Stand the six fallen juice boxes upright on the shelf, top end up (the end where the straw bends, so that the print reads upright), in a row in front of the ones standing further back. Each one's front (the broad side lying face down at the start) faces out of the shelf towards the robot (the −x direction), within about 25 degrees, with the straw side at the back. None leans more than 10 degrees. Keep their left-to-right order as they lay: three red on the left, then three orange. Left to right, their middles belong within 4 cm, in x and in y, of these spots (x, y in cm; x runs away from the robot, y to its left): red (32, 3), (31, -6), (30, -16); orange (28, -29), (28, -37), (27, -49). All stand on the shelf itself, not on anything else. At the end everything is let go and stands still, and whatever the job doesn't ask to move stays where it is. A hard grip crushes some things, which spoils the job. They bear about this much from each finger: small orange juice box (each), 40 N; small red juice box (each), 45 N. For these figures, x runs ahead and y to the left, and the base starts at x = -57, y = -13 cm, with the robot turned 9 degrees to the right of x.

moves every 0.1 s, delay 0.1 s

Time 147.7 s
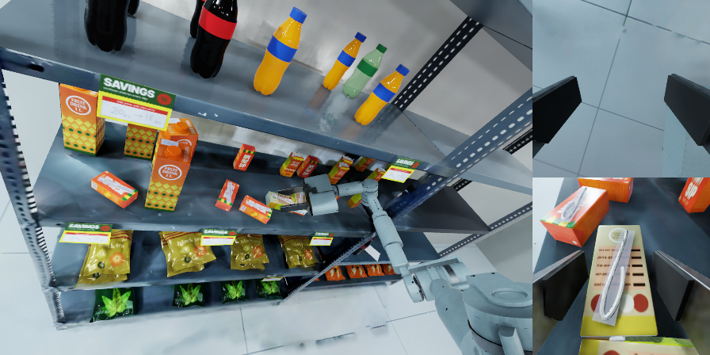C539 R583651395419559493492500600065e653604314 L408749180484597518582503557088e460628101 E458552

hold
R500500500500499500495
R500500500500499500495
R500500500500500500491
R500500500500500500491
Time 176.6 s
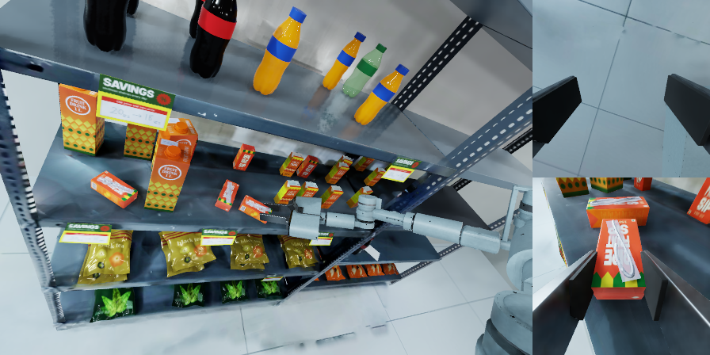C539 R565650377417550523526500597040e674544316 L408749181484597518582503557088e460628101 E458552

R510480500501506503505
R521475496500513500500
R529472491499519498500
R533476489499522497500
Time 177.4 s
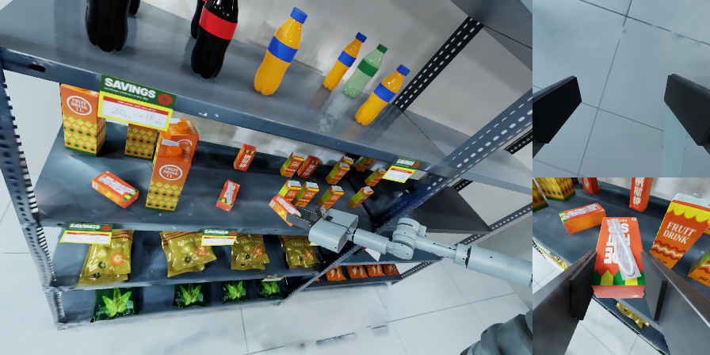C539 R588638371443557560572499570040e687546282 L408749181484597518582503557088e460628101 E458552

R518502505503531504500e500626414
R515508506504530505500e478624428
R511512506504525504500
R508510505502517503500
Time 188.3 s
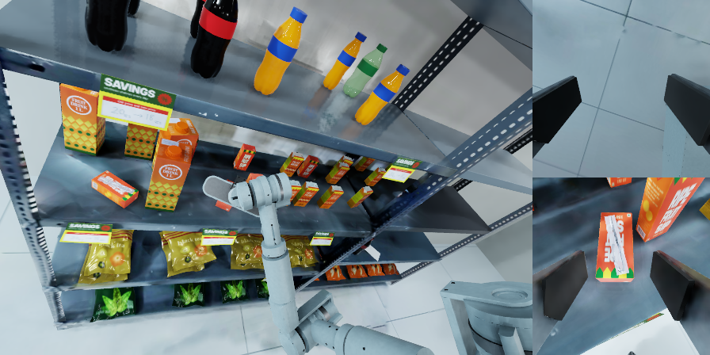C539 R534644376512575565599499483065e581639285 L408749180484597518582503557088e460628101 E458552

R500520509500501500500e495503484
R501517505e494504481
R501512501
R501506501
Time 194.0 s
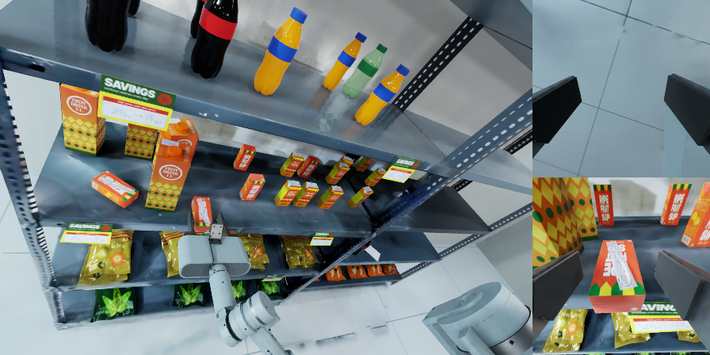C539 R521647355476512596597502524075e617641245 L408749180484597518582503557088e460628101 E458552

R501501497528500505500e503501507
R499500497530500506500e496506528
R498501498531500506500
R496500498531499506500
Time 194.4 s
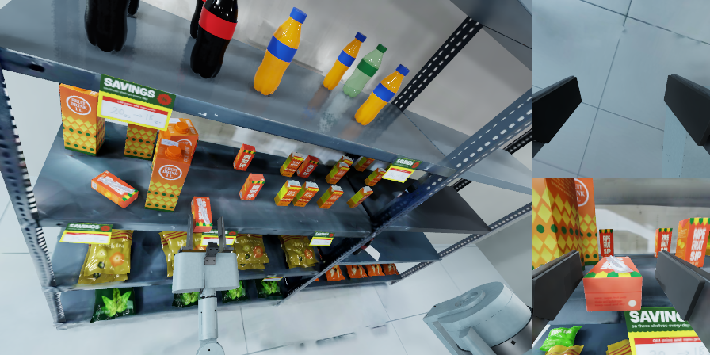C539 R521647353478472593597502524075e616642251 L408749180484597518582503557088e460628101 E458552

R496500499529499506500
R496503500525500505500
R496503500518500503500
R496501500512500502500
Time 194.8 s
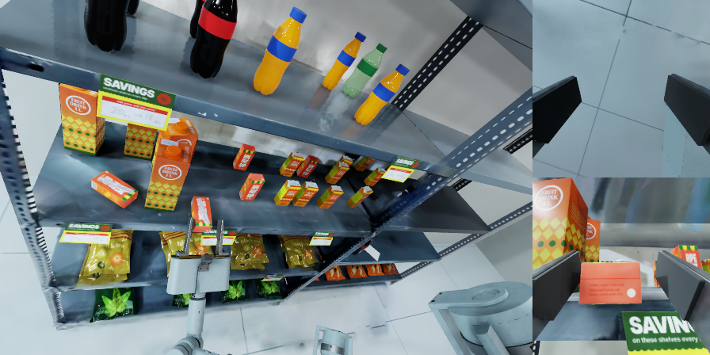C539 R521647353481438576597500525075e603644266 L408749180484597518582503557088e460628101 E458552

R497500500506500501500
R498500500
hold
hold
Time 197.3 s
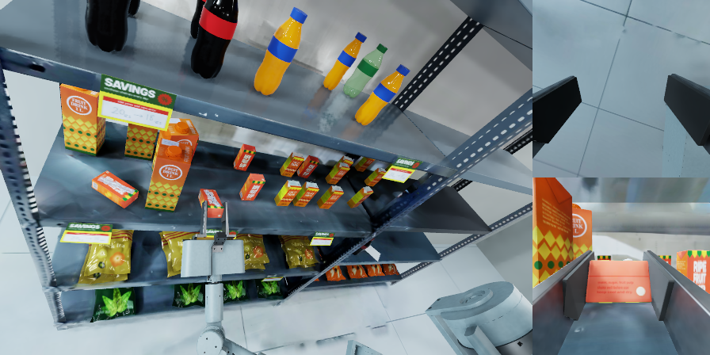C539 R525635362474473593596499526046e621641255 L408749181484597518582503557088e460628101 E458552

R520487525474500495500
R518488525475500495500e502498498
R516489525474500494500e510500541
R509489528471498493500e504501569
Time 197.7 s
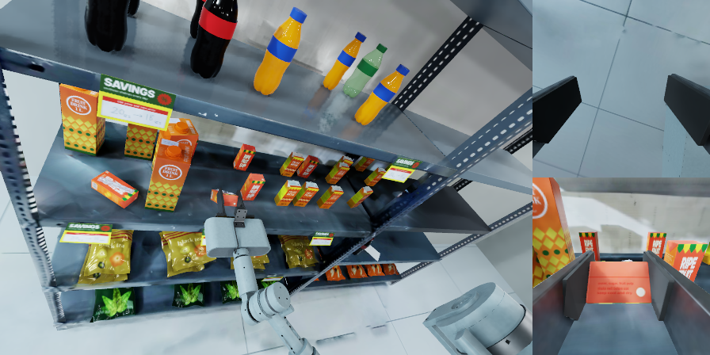C539 R534633374475517595597500525046e623640257 L408749181484597518582503557088e460628101 E458552

R505489529470497492500e488500582
R500489528470497492500e468498586
R495486529474497493500
R497495526478499494500
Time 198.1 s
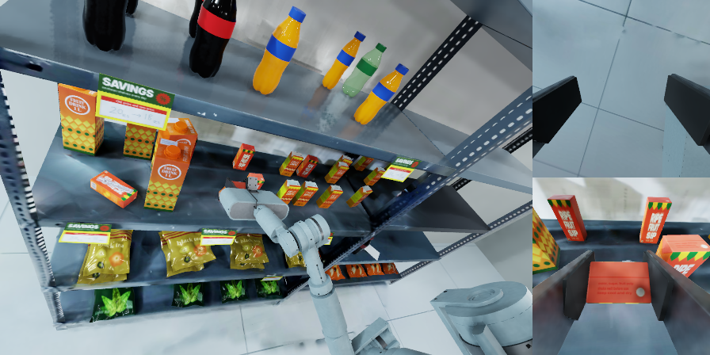C539 R534632384477559577596499529046e613638284 L408749180484597518582503557088e460628101 E458552

R495499523482499496500
R496505516487500497500e465492526
R497510510491500497500e473497510
R497509505495500499500
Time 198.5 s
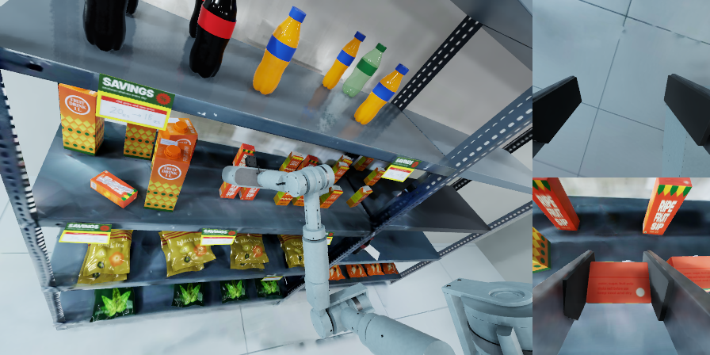C539 R533635390480573565595499530046e601636297 L408749180484597518582503557088e460628101 E458552

R499508503497500500500
R500504501
Re495501498
Re495501498
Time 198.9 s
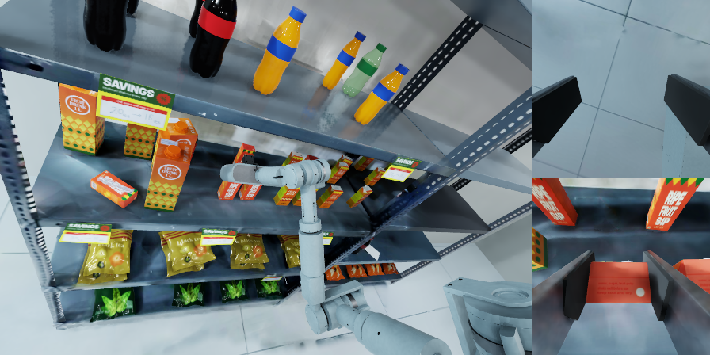C539 R533635391480574564595500530046e598635298 L408749180484597518582503557088e460628101 E458552

hold
hold
hold
R500500500500500500517
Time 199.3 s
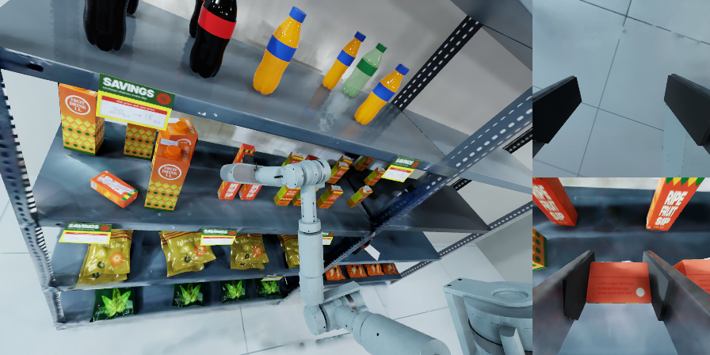C539 R533635391480574564595500530046e597635298 L408749180484597518582503557088e460628101 E458552

R500500500500500500517
R500500500500500500506
hold
hold
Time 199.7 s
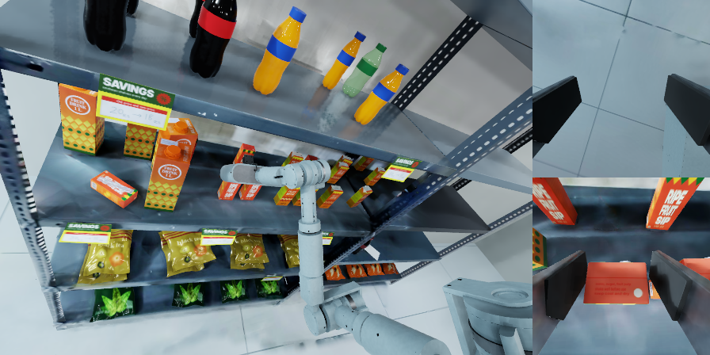C539 R533636391480574564595500530063e598636296 L408749180484597518582503557088e460628101 E458552

hold
R504499488
R508499476500501500500
R509500459500503500500
R509500445501505499500
R498503446501508500500e486513459
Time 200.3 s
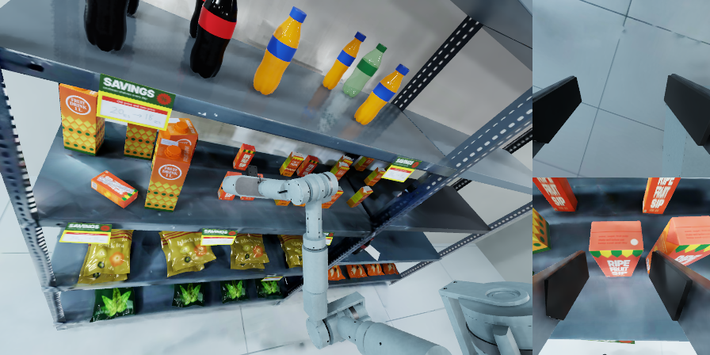C539 R537636372485574565597499523063e596639286 L408749181484597518582503557088e460628101 E458552

R488506450501511500500e473512457
R472508456502511501500
R462508461504510501500
R453507463505504501500
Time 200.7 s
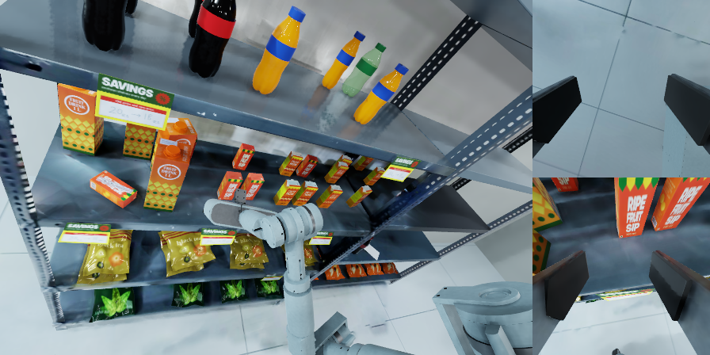C539 R525639354495571570600500507063e587642270 L408749180484597518582503557088e460628101 E458552

R447504463507498500500e474501463
R447502465508493500500e481500463
R447502466507491501500
R448500469507489502500
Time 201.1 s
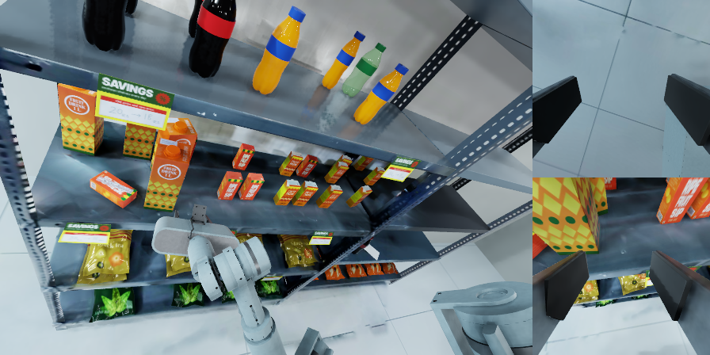C539 R505639341489563577599499515063e580643260 L408749180484597518582503557088e460628101 E458552

R449498473508488502500
R448496481509486502500e496500491
R448494489508485502500e496499496
R457493501506486502500
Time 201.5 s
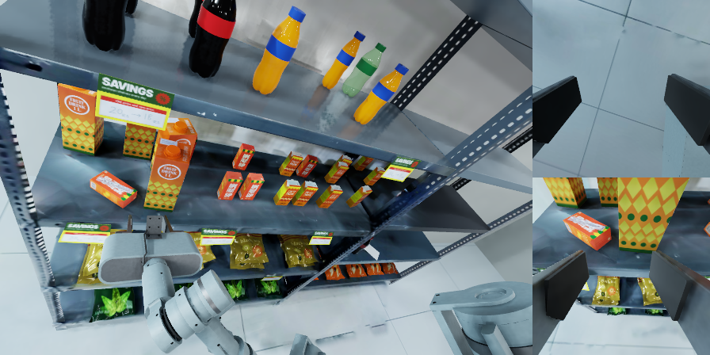C539 R483638333471553580594500535063e579643259 L408749180484597518582503557088e460628101 E458552

R464491513506486502500
R477492518505490502500
R488494516502493501500e500500501
R495496509501497500500e498500491
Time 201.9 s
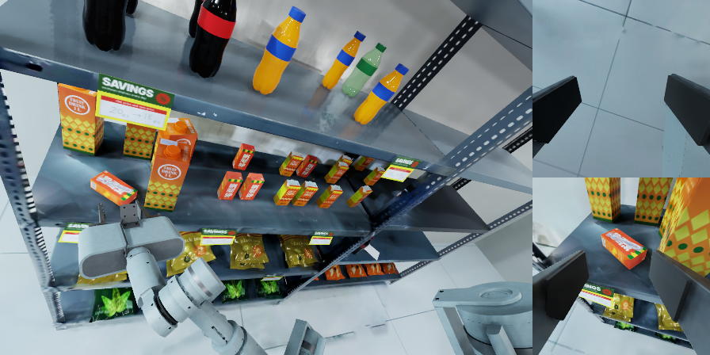C539 R471634339456546577586499550063e579643263 L408749180484597518582503557088e460628101 E458552

hold
hold
hold
hold
R498503514500501500460
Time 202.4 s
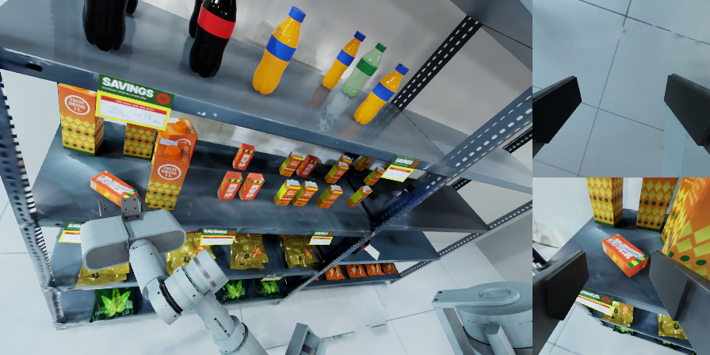C539 R470634340456546577586500550055e578642264 L408749180484597518582503557088e460628101 E458552

R496507528499501500460
R495512536499502500460
R495516538500502499472e488497500
R496518529500501499487e490498491
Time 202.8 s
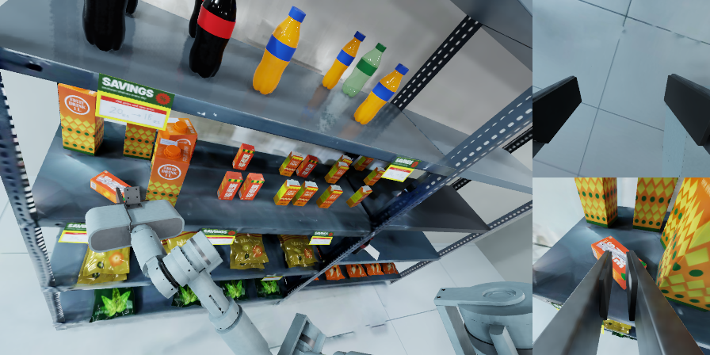C539 R468639353457546578587499549000e576642267 L408749180484597518582503557088e460628101 E458552

R498518519499502500500
R499515509
R499510505
R499507502e497500489
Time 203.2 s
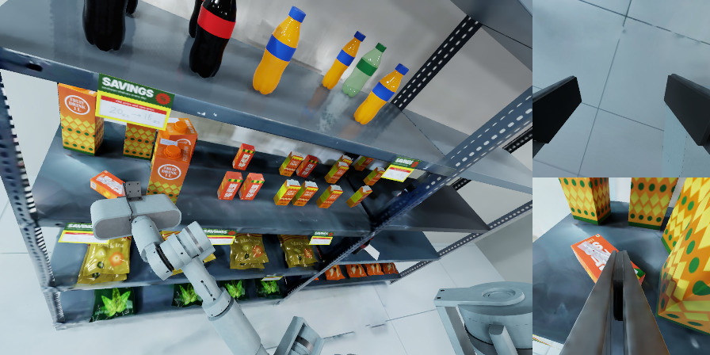C539 R467645358458546578588499548000e574641264 L408749180484597518582503557088e460628101 E458552

R500506500e496500486
R495504493499502500500
R490502488499504500500
R487501484499504500500
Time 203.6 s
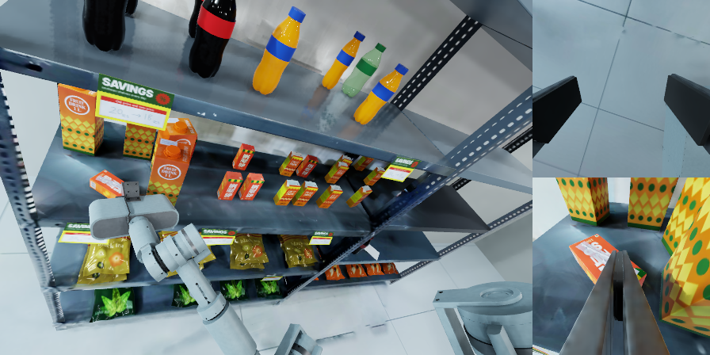C539 R466645358461546580590499544000e570640260 L408749181484597518582503557088e460629101 E458552

R485502481500504500500
R485501481500505500500
R484501481499505500500
R486502483499504500500
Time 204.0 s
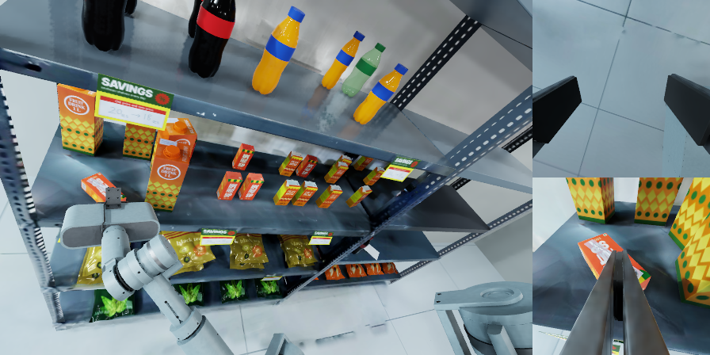C539 R460645350467546582593499537000e563638255 L408749181484597518582503557088e460629101 E458552

R488501485500503500500
R493492490e495498504
R498484493499499500500e499501509
R502481493500496501500
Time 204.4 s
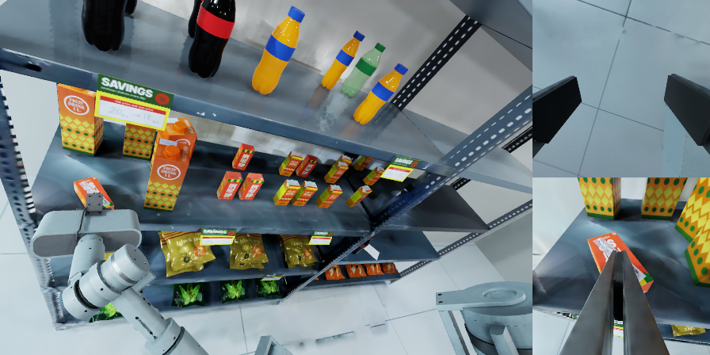C539 R457642344468548582593500536000e560637253 L408749181484597518582503557088e460629101 E458552

R504483489501494501500
R506489487500494500500
R507492487500494500500
R504496493500497500500
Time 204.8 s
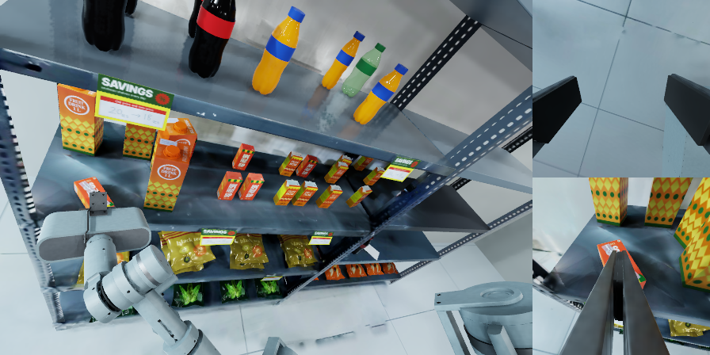C539 R459637340461547579590500544000e563638253 L408749181484597518582503557088e460629101 E458552

Re502501505
Re501501506
hold
hold
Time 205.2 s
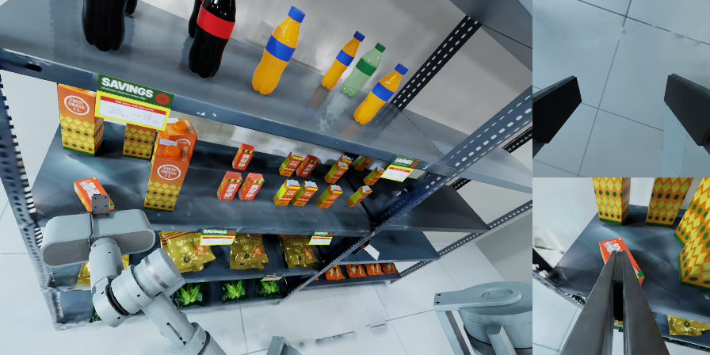C539 R459637339461547579590500544000e565639254 L408749181484597518582503557088e460629101 E458552

hold
R499501502500496499540
R499502504500493499540
R499503508499490500540
R498503509499487499536
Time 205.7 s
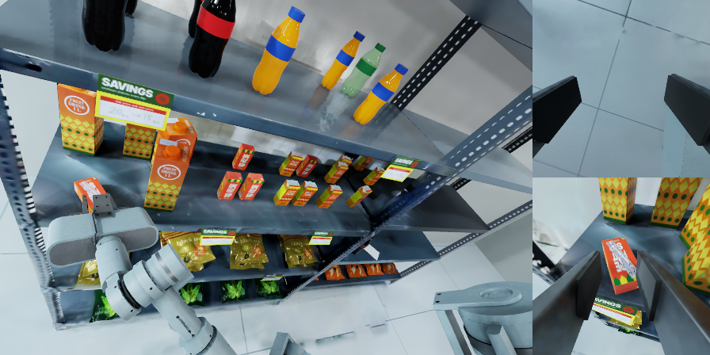C539 R458638340453549574584500554050e569640259 L408749181484597518582503557088e460629101 E458552

R499505510499486499520
R499507512499486499500
R500510512499488499500e517502514
R499512509499489499500e514502506
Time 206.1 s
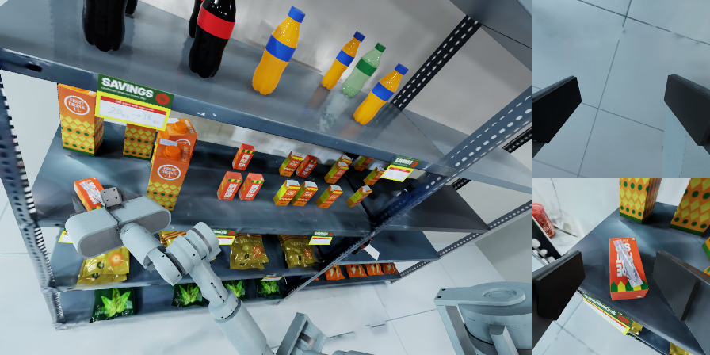C539 R457640345439550562571499570071e577642268 L408749181484597518582503557088e460629101 E458552

R500518506499494500500
R502520507
R501519503
R500516502e498501486
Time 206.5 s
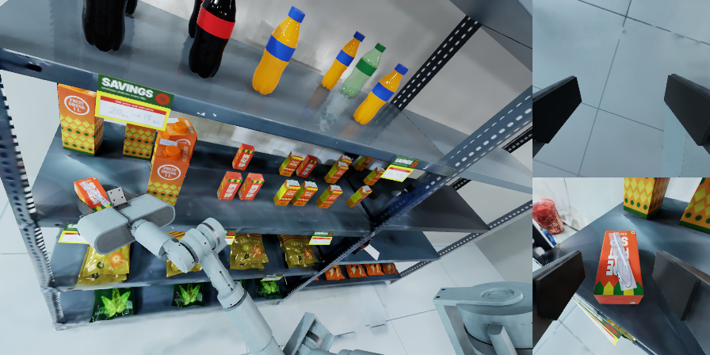C539 R457648347436550558568500574071e581643268 L408749181484597518582503557088e460629101 E458552

R500511501e495501484
R500508499
R500504500
hold
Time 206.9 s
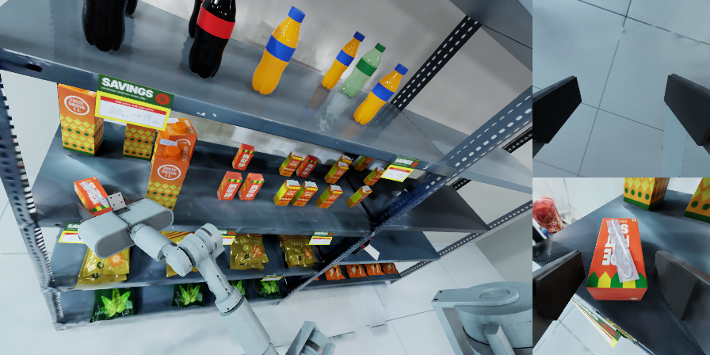C539 R457651347436550558567500574071e581643265 L408749181484597518582503557088e460629101 E458552

hold
hold
R499500500500500500495
R499500500500500500495
R500500500500500500491
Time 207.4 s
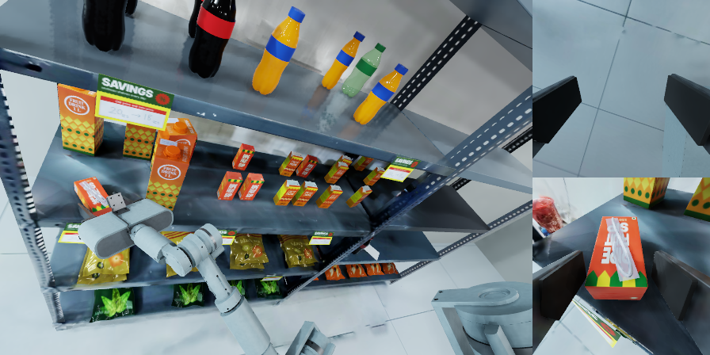C539 R457651347436550558567500574067e581643265 L408749181484597518582503557088e460629101 E458552

R500500500500500500491
R500500500500500500491
R500500500500500500491
R500500500500500499491
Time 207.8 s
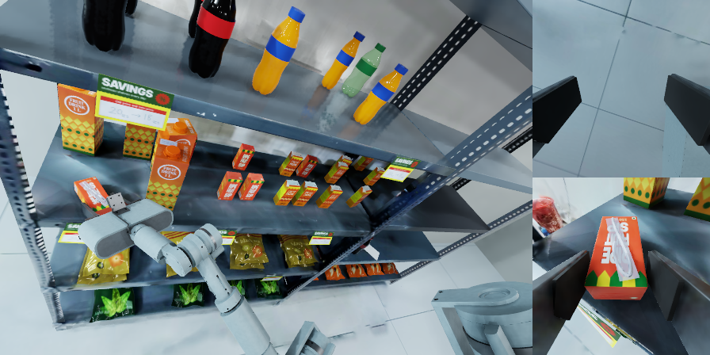C539 R457651347436550558567500574053e581643265 L408749181484597518582503557088e460629101 E458552

R500500499500500500491
R500500500500500500491
R500501500500500499491
R499500500500500500491
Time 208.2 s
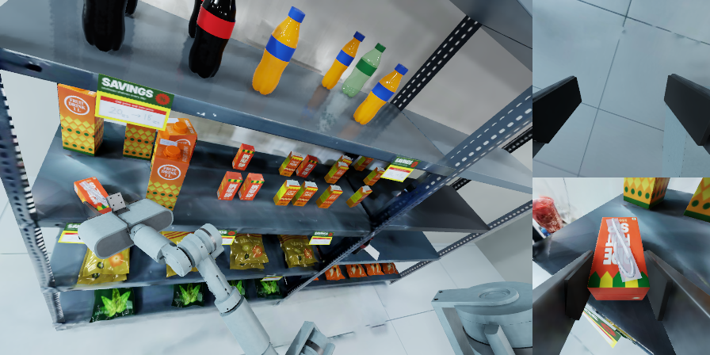C539 R457651347436551558567500574042e581643265 L408749181484597518582503557088e460629101 E458552

R500501500500500500491
R500500500500500500491
R500501500500500500495
R500500500500500500495
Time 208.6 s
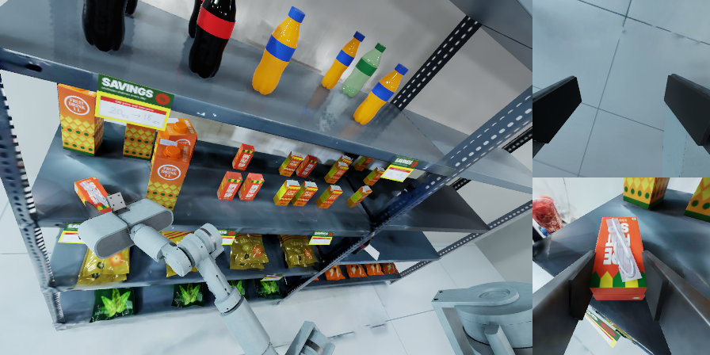C539 R457651347436551558568500574041e580643265 L408749181484597518582503557088e460629101 E458552

R501492499500501500495
R501484498500501500505
R503484497500502500500
R504485496500503501500e489499482
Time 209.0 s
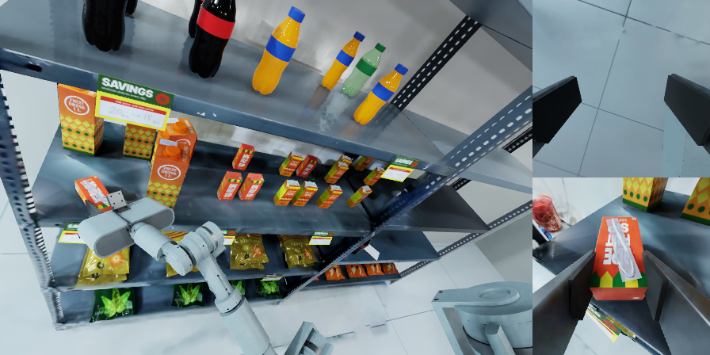C539 R458646346438551560569499572041e578642263 L408749181484597518582503557088e460629101 E458552

R502493497e492499485
R500498498
hold
hold
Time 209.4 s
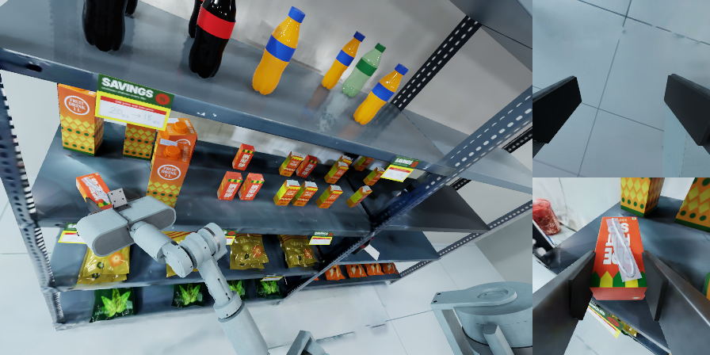C539 R458645345438551560570501571041e577642257 L408749181484597518582503557088e460629101 E458552

hold
R508500490500503499500
R516500480500505499500
R528500469500509500500
R539502462500513500500
R547502466500514500500
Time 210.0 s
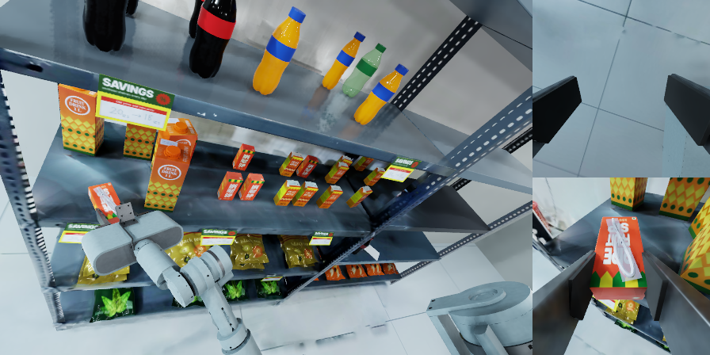C539 R471644335448551569580499560041e582641244 L408749181484597518582503557088e460629101 E458552

R554502475500515500500e528494456
R557504488499515500500e530495471
R558503500499514500500
R561502511500514500500
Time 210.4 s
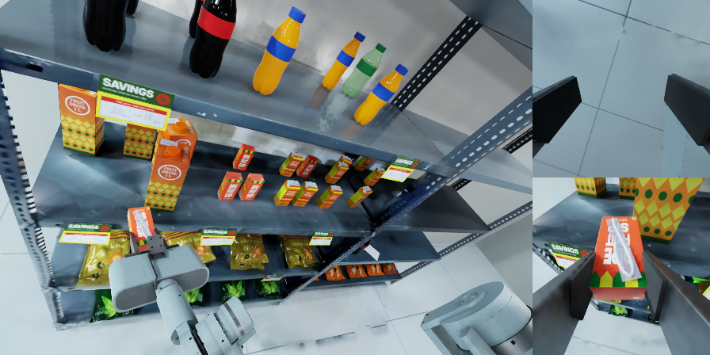C539 R495644329465551579591500541041e591639227 L408749181484597518582503557088e460629101 E458552

R561502516500514500500
R553501523500512500500
R545500529500509500500e513504511
R527498535500505500500e505508525
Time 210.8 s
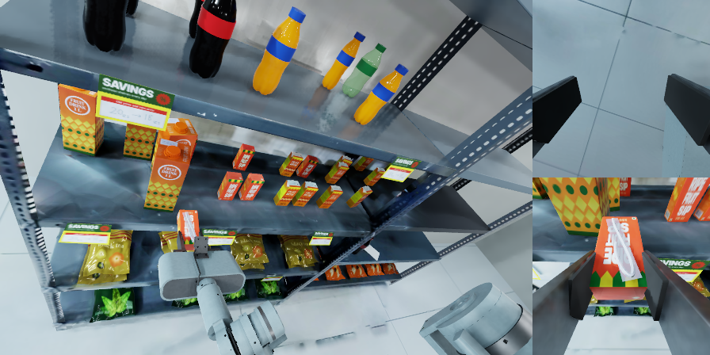C539 R519645341480551584597499523041e598639228 L408749181484597518582503557088e460629101 E458552

R512496540
R501495535501498500500
R495496526
R496497513
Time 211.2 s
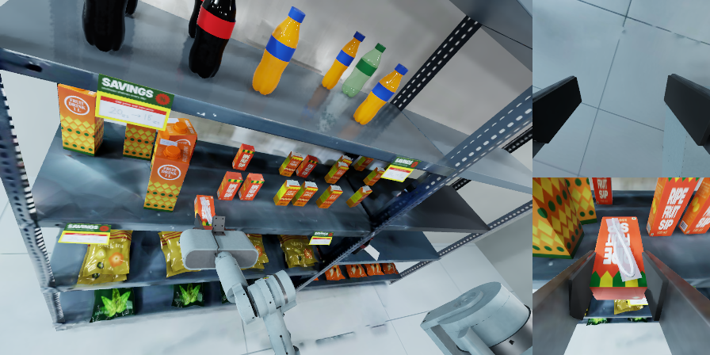C539 R520644353479551584597499525041e598641236 L408749181484597518582503557088e460629101 E458552

R499499504
hold
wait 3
R499509500499499500500
R499518501
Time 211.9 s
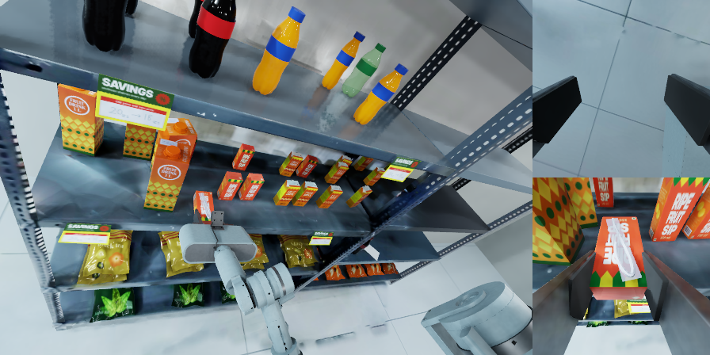C539 R519646354478551583597500526041e598642238 L408749181484597518582503557088e460629101 E458552

R501517501
R500514500
R500507500
R500502500
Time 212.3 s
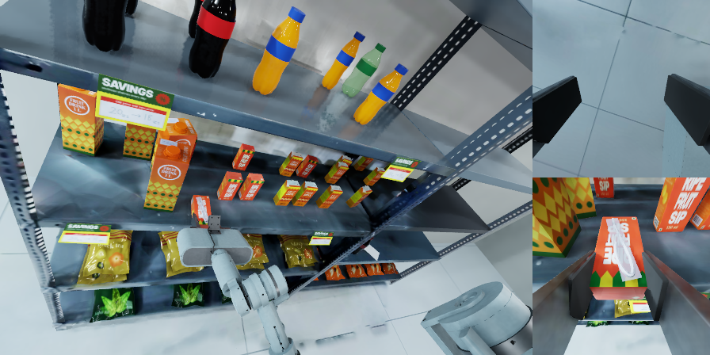C539 R519650355478551583597500525041e600642238 L408749181484597518582503557088e460629101 E458552

hold
hold
R500500499500500500534
R500500499500500500534
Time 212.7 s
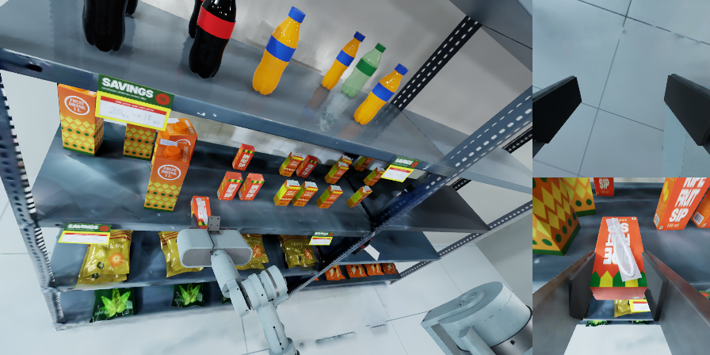C539 R519650355478551583597499525056e600642238 L408749181484597518582503557088e460629101 E458552

R500500500500500500519
hold
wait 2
R500499500505500502500
R500498500511500503500
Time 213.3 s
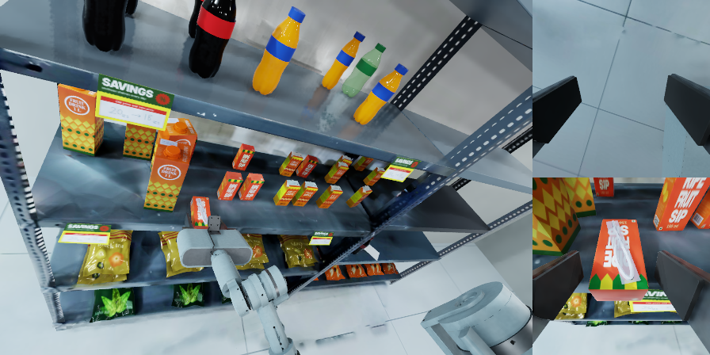C539 R519649355477547585597501525075e602641236 L408749181484597518582503557088e460629101 E458552

R501499498517499504500
R501498498522499505500
R502501496520500504500
R500501496519500504500
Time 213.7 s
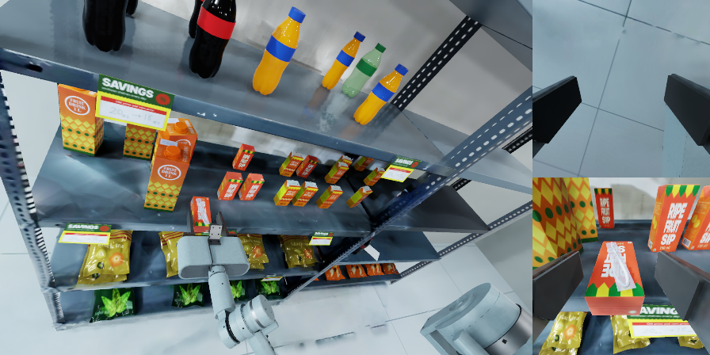C539 R520647355475514596597501525075e610639230 L408749181484597518582503557088e460629101 E458552

R500501497520500505500
R498500497522499504500
R498498499526499504500
R497498498528499506500
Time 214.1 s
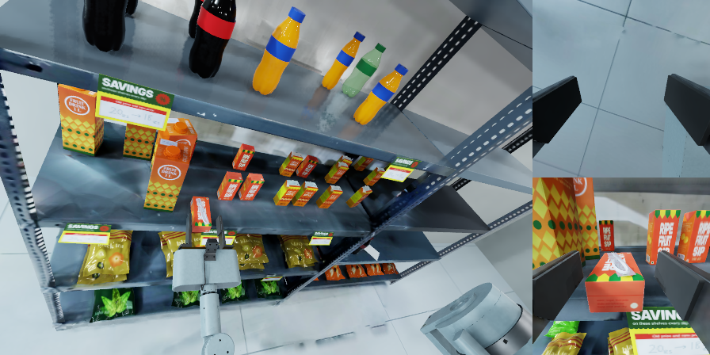C539 R520647354476483596597501524075e611641238 L408749181484597518582503557088e460629101 E458552

R495501497528498505500
R497503499528499505500
R496501499525500505500
R495501499522500505500
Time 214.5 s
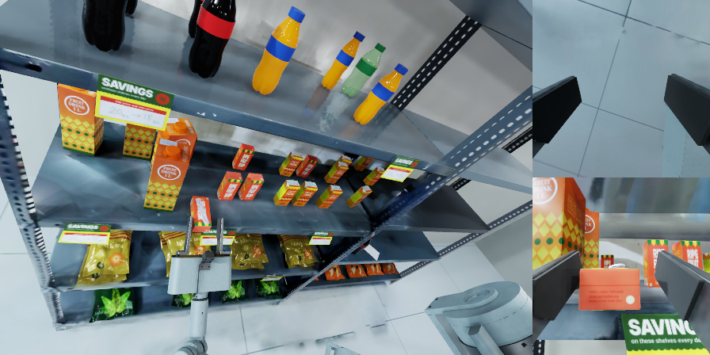C539 R521647353480444580597500525075e604644259 L408749181484597518582503557088e460629101 E458552

R496501500515499504500
R496500500511499502500
R498500500505500501500
R497500501
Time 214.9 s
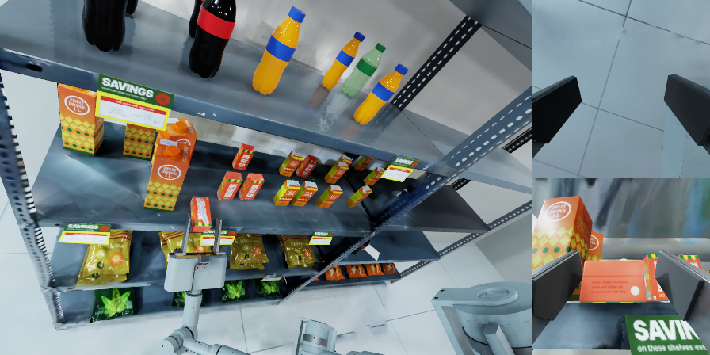C539 R520647353482430569597500525075e592644268 L408749181484597518582503557088e460629101 E458552

hold
hold
hold
R500500500500500500495
R500500500500500500495
